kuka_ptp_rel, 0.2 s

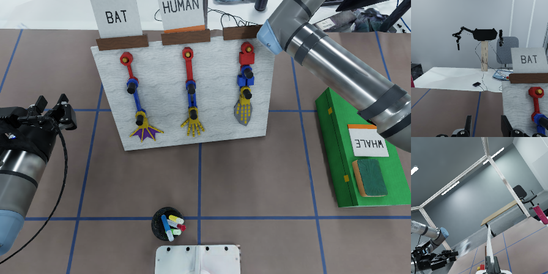R joints 60 -29 52 -132 -134 -92, 736 -8 398, -16 99 -2, 82 12 -56, 5. L joints -16 -88 -135 -99 -32 -82, 462 326 331, 92 10 -37, 11 -99 0, 44. Camera 199 -14 797, 34 -2 -94, -1 -100 2

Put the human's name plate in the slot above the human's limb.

R: PTP_REL {A1 -0.45, A2 -0.83, A3 0.90, A4 -0.67, A5 0.55, A6 -0.73}
R: GRIP(0.2)
L: GRIP(43.9)
